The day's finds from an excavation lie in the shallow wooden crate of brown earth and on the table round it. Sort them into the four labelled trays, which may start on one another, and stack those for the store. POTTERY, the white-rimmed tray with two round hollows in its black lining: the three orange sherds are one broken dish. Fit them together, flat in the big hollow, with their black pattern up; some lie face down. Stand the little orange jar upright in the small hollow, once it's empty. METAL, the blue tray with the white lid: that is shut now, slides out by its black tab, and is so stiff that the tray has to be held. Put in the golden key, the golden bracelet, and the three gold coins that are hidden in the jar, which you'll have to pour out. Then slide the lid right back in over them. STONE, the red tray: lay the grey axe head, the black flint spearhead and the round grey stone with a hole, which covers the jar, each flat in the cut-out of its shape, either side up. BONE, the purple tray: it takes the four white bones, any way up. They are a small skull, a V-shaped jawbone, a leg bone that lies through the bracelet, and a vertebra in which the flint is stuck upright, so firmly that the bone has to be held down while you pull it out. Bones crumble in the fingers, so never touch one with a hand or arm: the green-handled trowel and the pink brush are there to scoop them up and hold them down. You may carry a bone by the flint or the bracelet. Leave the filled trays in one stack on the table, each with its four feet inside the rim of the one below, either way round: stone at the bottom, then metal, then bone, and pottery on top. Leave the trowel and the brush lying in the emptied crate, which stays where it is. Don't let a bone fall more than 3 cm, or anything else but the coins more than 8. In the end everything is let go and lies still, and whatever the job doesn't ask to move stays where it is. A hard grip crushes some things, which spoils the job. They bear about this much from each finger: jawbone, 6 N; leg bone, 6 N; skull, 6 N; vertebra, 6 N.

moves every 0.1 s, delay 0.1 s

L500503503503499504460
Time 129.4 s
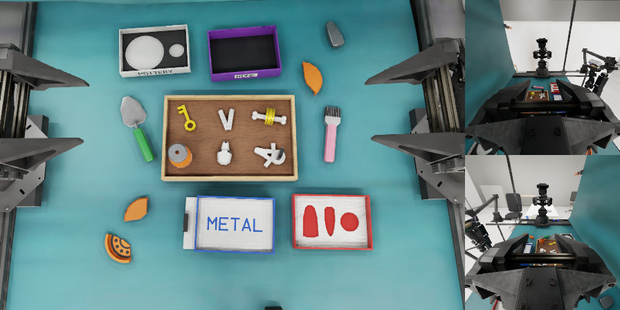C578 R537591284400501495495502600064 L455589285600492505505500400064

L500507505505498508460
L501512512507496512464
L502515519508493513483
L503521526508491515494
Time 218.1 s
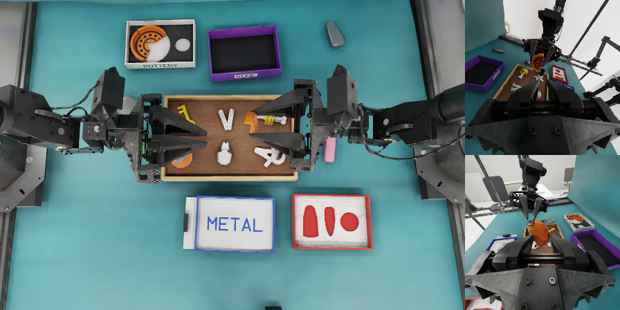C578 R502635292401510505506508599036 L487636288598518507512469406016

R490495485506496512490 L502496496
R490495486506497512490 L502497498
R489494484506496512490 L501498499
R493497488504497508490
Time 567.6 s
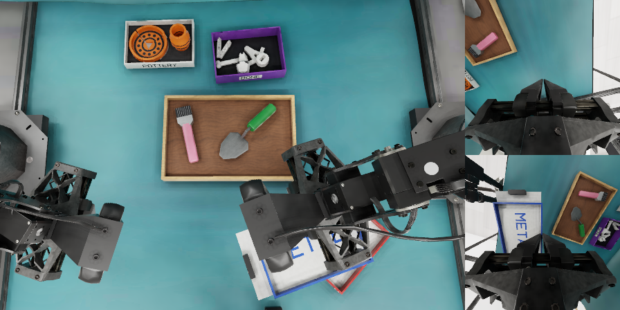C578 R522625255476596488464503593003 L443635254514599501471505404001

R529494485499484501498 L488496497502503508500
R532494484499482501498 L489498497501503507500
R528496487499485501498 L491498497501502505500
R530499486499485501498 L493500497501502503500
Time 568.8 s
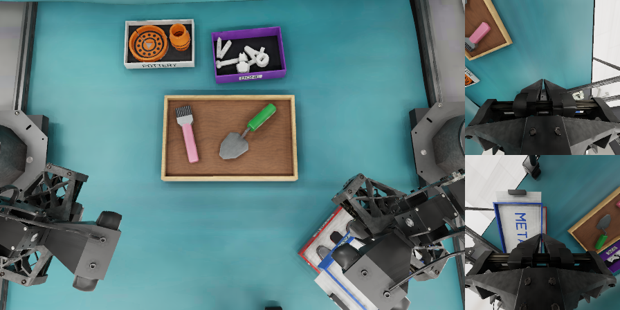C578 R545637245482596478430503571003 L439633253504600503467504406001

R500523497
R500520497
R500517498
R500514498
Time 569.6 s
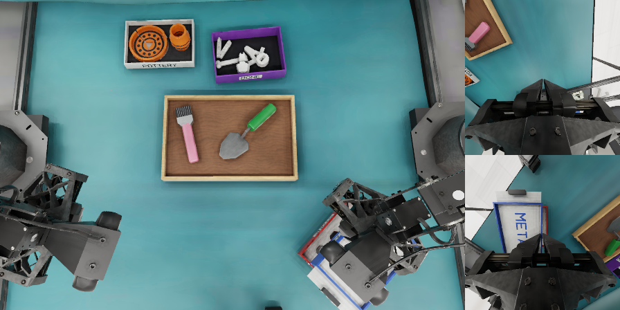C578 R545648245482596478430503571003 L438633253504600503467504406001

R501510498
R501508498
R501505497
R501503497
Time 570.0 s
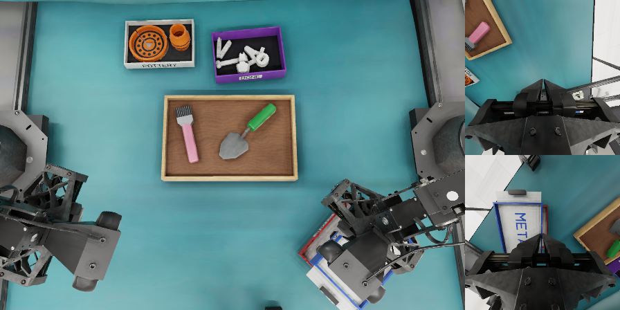C578 R545650245482596478430503571003 L438633253504600503467504406001

R500502497
R501503498
R500502498
R500501498
R500500498
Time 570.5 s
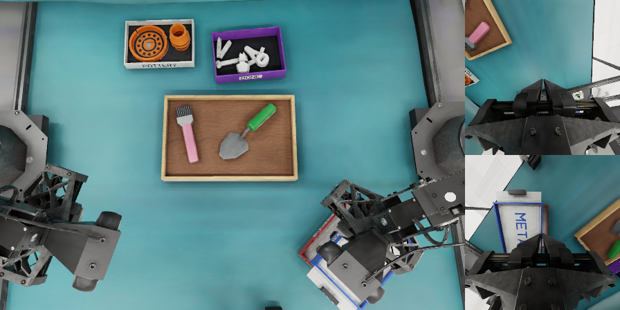C578 R545651245482596478429504571003 L438633253504600503467504406001

hold
hold
R498499499
hold
R498499499
R498499499
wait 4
R497500503
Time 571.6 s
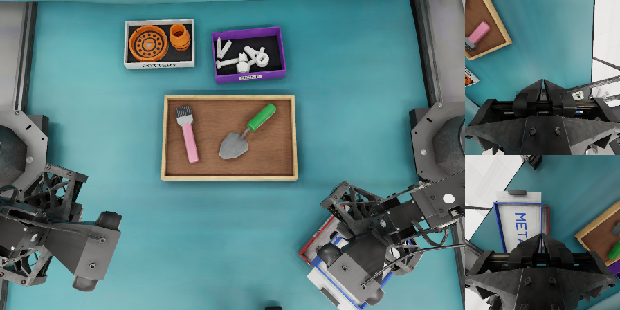C578 R545651244483596478429504570003 L438633253504600503467504406001

R495501506
R492502508500500500498
R490502510500500499498
R492502509
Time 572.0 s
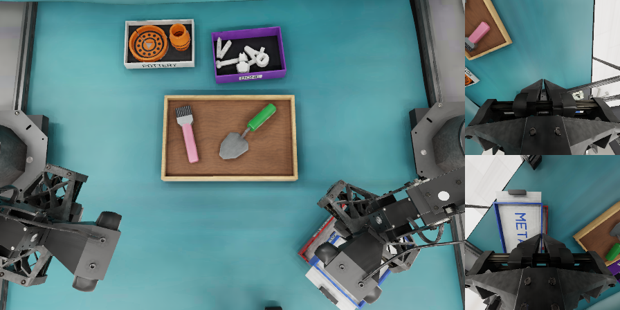C578 R544652245483596478428504569003 L438633253504600503467504406001

R494502507
R495503506500500499498
R496505505
R497507504
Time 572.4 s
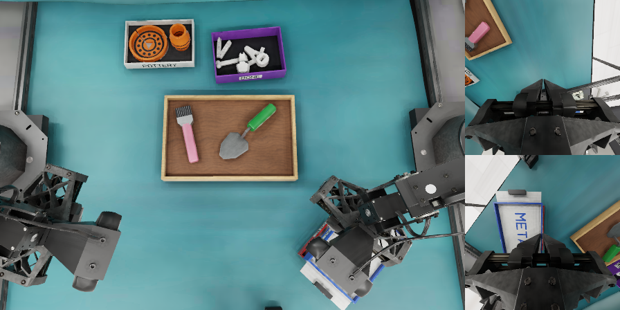C578 R542653247484596478427504568003 L438633253504600503467504406001

R499506503
R500506502
R501506502
R503505503
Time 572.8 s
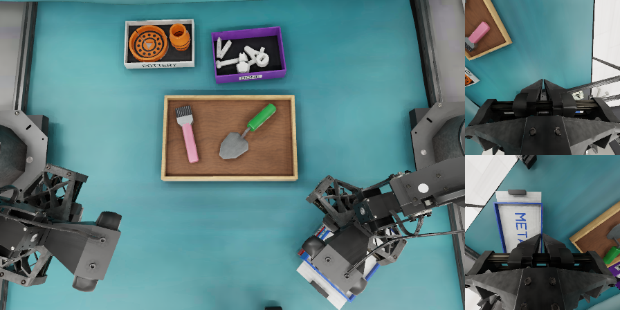C578 R541654247484596477427504568003 L438633253504600503467504406001

R503505503
R504504504
R504504504
R505504504
R504503504
R504503503
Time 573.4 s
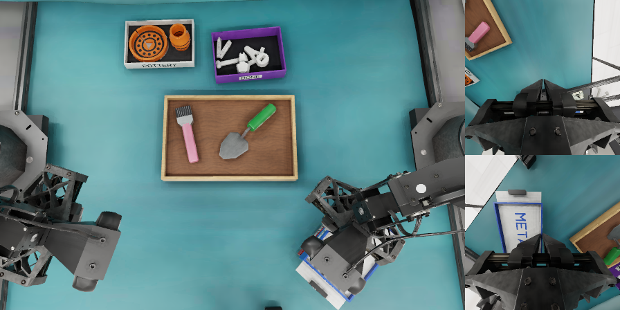C578 R541655247484596477427504568003 L438633253504600503467504406001

R502502502
hold
hold
hold
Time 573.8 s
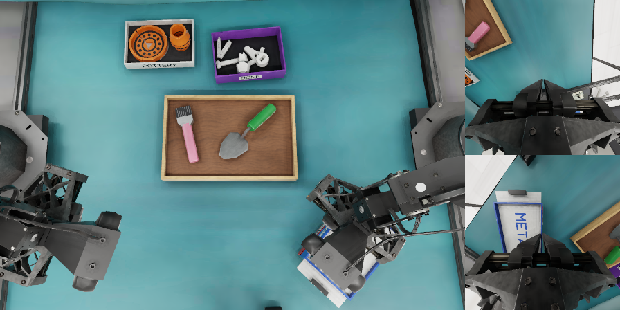C578 R542655248485596478427504568003 L438633253504600503467504406001

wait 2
R500496501
R500492501
R500493501
R498495501
R498498500
R498501499
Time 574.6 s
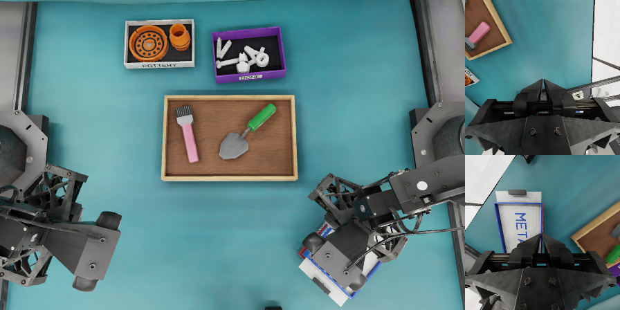C578 R542655248485596478427505568003 L438633253504600503467504406001

R498500500
hold
hold
hold
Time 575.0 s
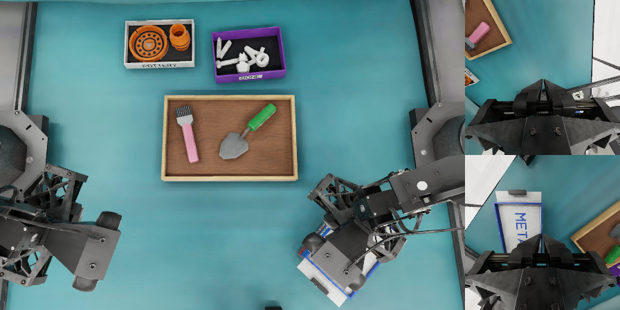C578 R542655248484596477427504569003 L438633253504600503467504406001

R500502500
R499504500
R500505500
R500506500
R501505500
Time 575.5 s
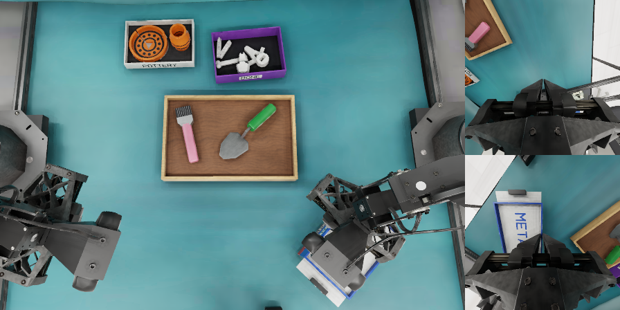C578 R542656248484596477428504569003 L438633253504600503467504406001

R501504500
R501503501
hold
hold
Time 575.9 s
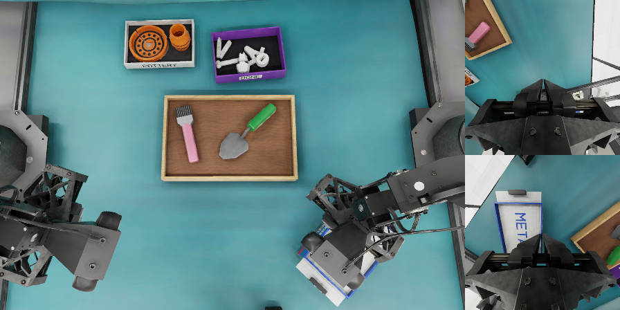C578 R542656248484596477428504569003 L438633253504600503467504406001

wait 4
R500501500501500500514
R500501500501500500510
R500500500500500500507
hold
hold
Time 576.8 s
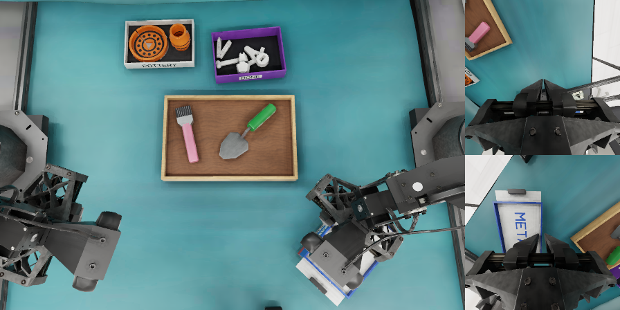C578 R542657248484596478427504569013 L438633253504600503467504406001

hold
R500498499
R500497500
R500485501
R500474500
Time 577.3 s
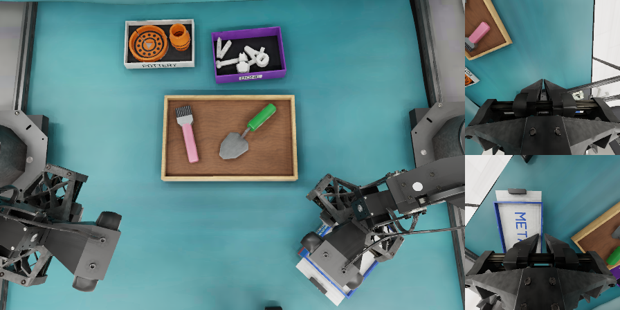C578 R542657248485596478427505569013 L438633253504600503467504406001

R497468499
R496471498
R496480498
R496487499
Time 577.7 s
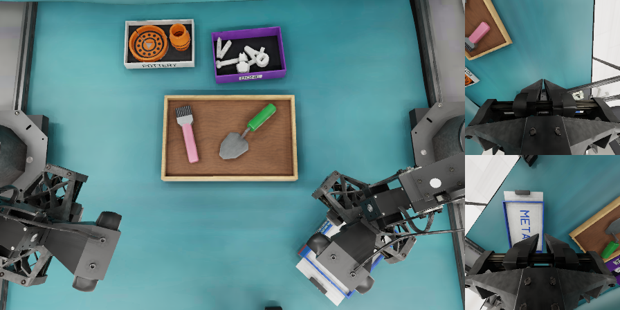C578 R543649249486597478427505568013 L438633253504600503467504406001

R496492498
R495493499
R495493499
R495492498
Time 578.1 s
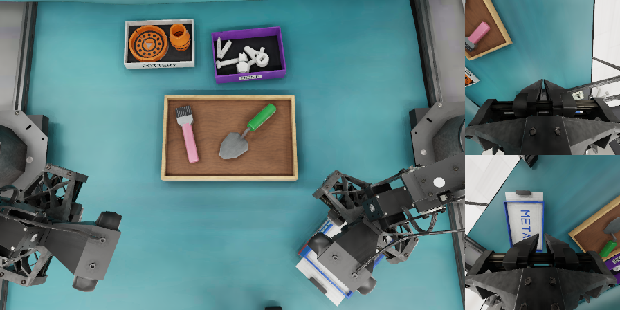C578 R543648249486597478427505568013 L438633253504600503467504406001

R496495499
R498498499
R498498500
hold
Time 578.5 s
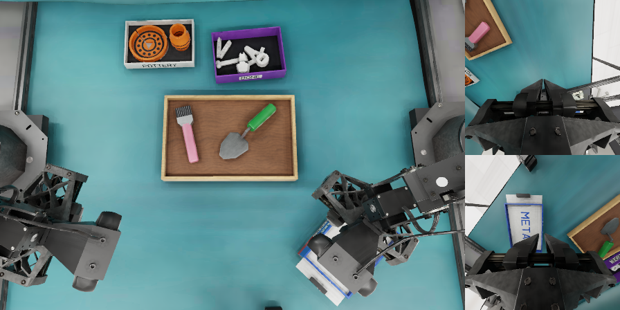C578 R542647248485596478427504568013 L438633253504600503467504406001

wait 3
R498501505501502500506
R496501510501504499506
R491503523502508499500
R487504533502511498500
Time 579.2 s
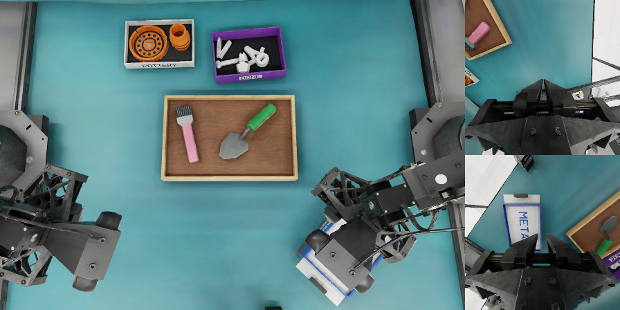C578 R541647250484596479429504571018 L438633253504600503467504406001

R490504525502508498500
R490506527502508497500
R489508530502510497500
R486508537503512496500
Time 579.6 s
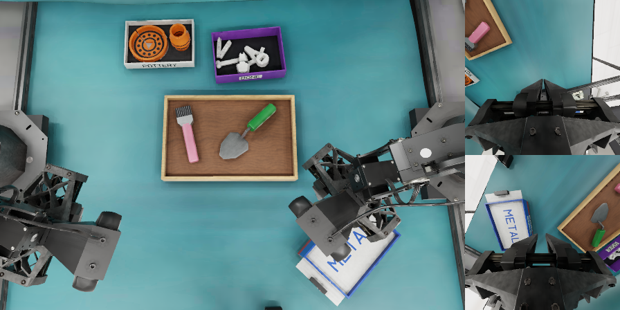C578 R537647260483597482438503578018 L438633253504600503467504406001

R486509540503512496500
R486509539503512496500
R486509539502512496500
R486508539502512496500
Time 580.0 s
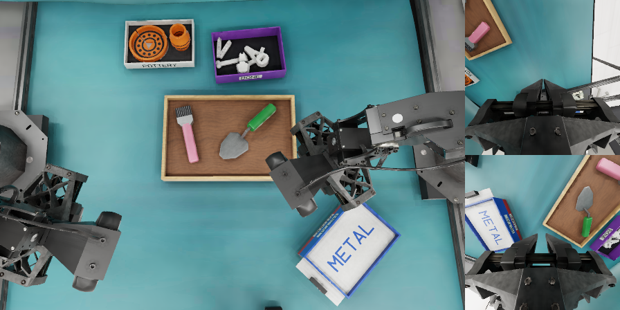C578 R531649274483598488450502587018 L438633253504600503467504406001

R486508539502511495500
R487508538502511495500
R487509539501511495500
R486508539501510496500
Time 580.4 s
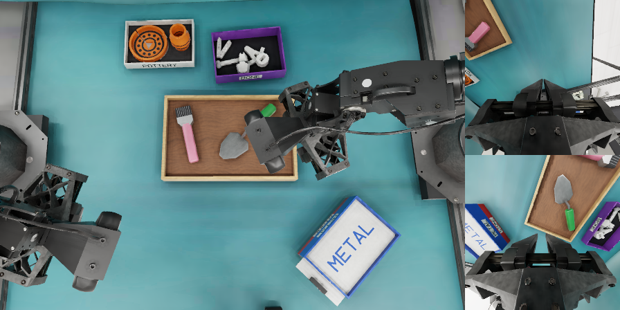C578 R526650287486599492463502593018 L438633253504600503467504406001

R487508539501510495500
R486508539501509495500
R486508538501508495500
R487508538501508496500
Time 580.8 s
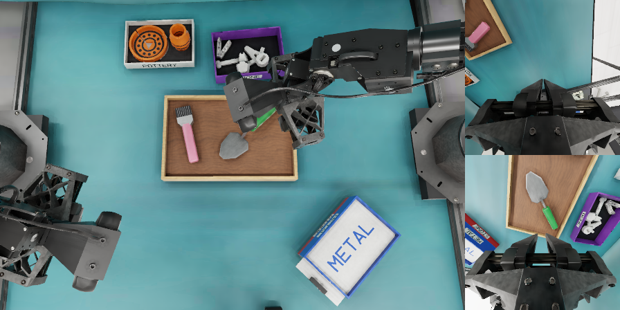C578 R520652301490599495475503597018 L438633253504600503467504406001

R488507539501508496500
R488507538501508495500
R489506535500507496500
R492505524500504497500
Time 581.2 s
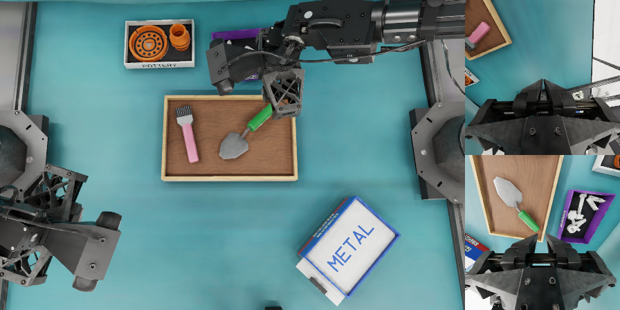C578 R515654314493600497484502599018 L438633253504600503467504406001

R493505520500503497500
R494504517500502497500
R495504516500502498500
R496503515500502498500
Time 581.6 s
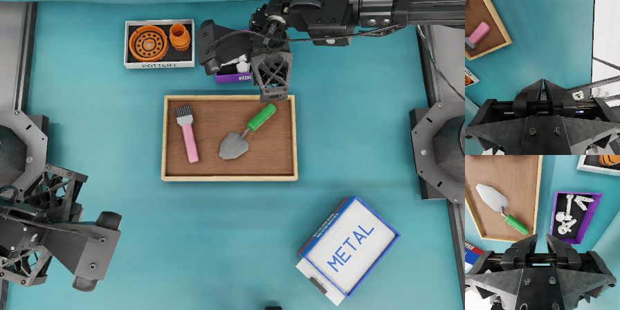C578 R513655321496600497489503599018 L438633253504600503467504406001

R497503512500502498500
R497503510
R498502509
R498502509501501499500
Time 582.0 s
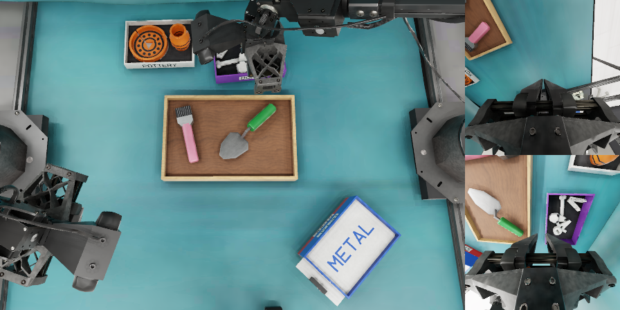C578 R511655325497600497491503600018 L438633253504600503467504406001

R499502509
R499502507
R500502504
R501501503
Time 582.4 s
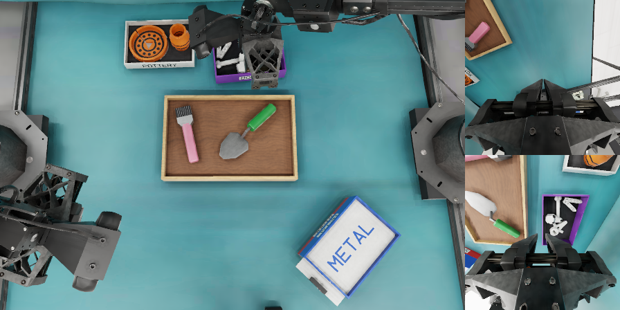C578 R510655328498600498492502600018 L438633253504600503467504406001

R502501502
R501501502
R501501501
R501501501
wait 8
R500504500
R500507500
R500512500
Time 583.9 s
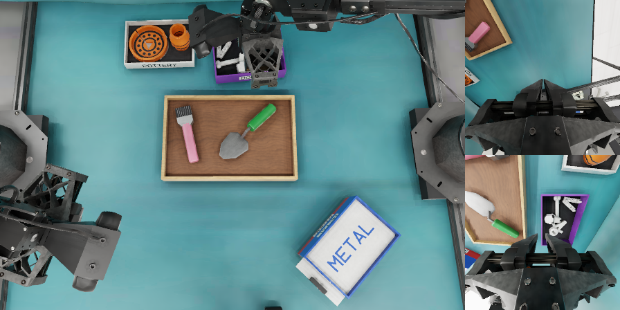C578 R510656328498600498492502600018 L438633253504600503467504406001

R501514499
R503515498
R504511498
R504510498
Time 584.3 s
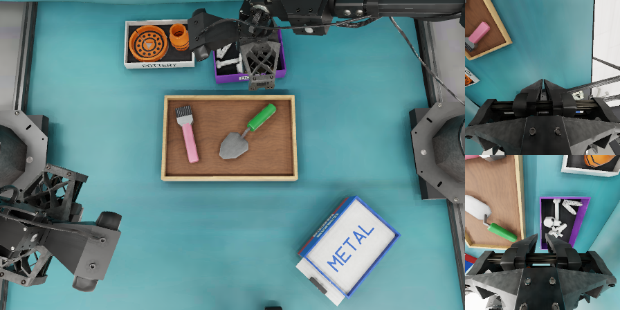C578 R509659329497600498492502600018 L438633253504600503467504406001

R505512498
R505513497
R505510498
R504510498
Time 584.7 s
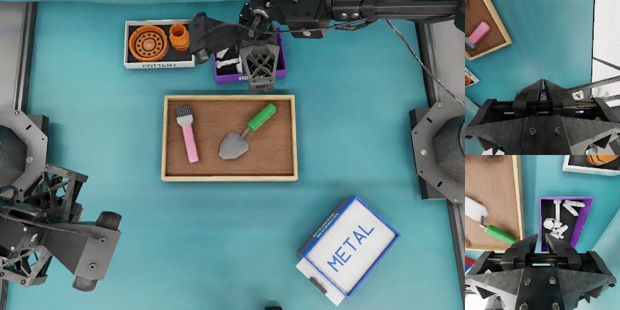C578 R509662329497600498492502600018 L438633253504600503467504406001

R504509498
R505508498
R505505497
R506505497
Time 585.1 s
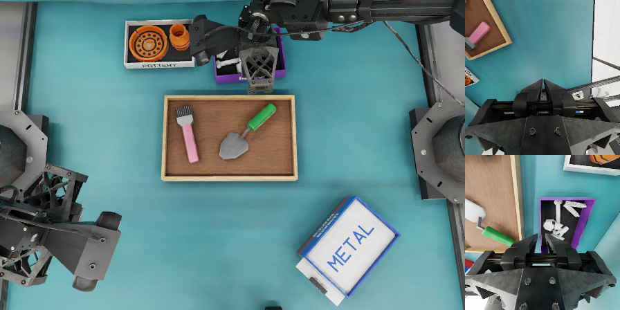C578 R509663329497600498492502600018 L438633253504600503467504406001

R505504498
R505503498
R503502498
R502501499
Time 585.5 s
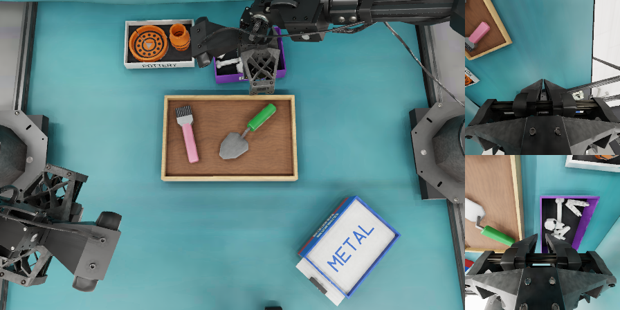C578 R510664328498600498492502600018 L438633253504600503467504406001

hold
hold
hold
hold
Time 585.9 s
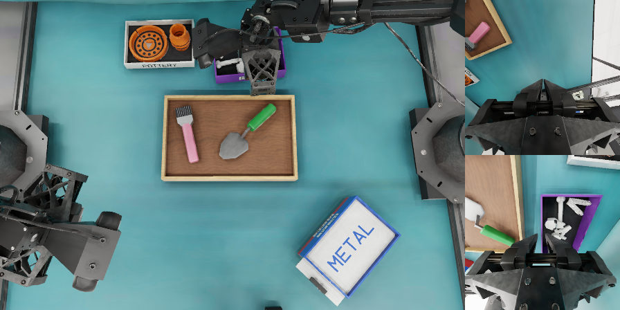C578 R511665328498600498492502600018 L438633253504600503467504406001

R499499500500501500482
R499499501500501500482
R499499500500500500494
hold
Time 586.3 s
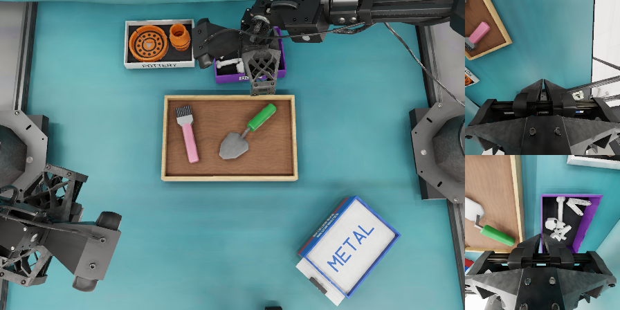C578 R511665328498600498492502600003 L438633253504600503467504406001

hold
hold
R498499500
hold
hold
hold
R498499500
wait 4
R500497500
R500494501
R500483498
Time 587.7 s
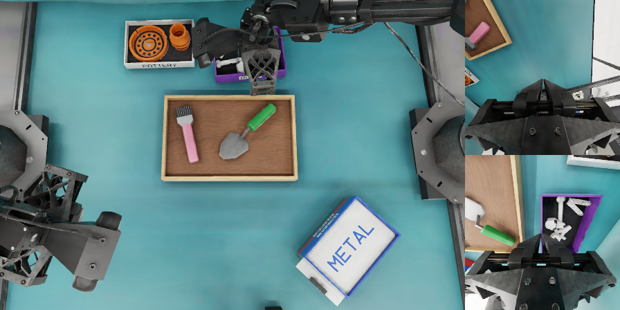C578 R511664328499600497492502600003 L438633253504600503467504406001

R500471497
R503460489500497501498
R507456482501495502498
R512465471501493502498
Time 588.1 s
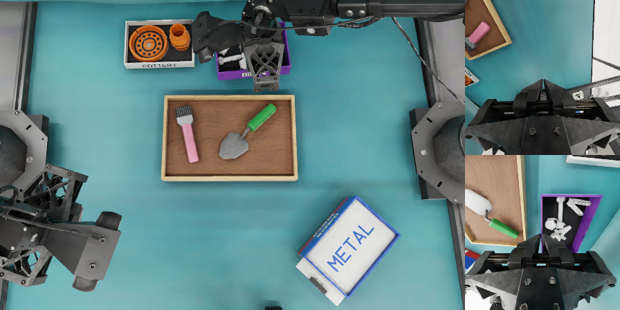C578 R512657327500600497492503600003 L438633253504600503467504406001

R518477462500491501498
R521487461500490500498
R523492461500490500498
R522494461500490500498
